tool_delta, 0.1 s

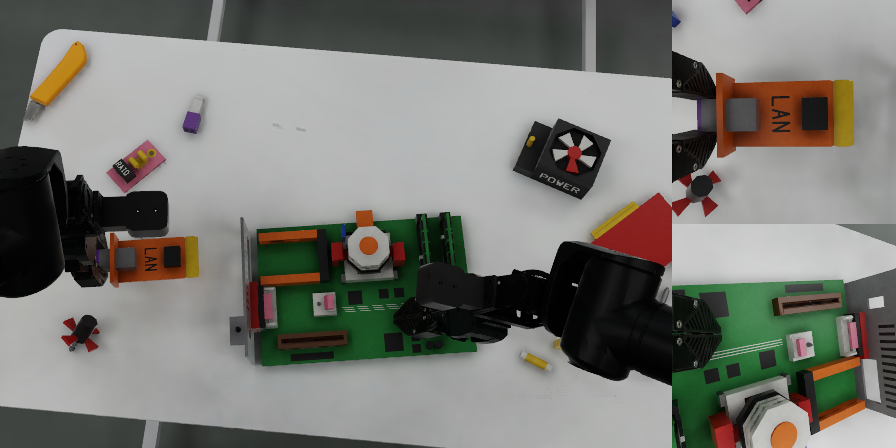R 98 1128 224, -57 82 5, 10 0 100, 0. L -327 1085 296, -4 100 0, 6 0 -100, 28. Camera 1158, 0 95 31, 100 0 0

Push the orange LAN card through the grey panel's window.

R488493504501497501500 L525500507500503500488
